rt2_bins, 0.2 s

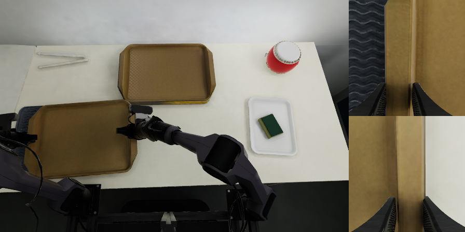R 252 139 67, 21 43 -88, 13 -90 -42, 25. L 205 549 64, 26 -10 -96, 12 -98 14, 27. Camera -12 -13 942, 36 -1 -93, 3 -100 2

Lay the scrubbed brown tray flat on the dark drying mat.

0 130 150 128 128 128 128 255 129 151 129 129 129 128 255
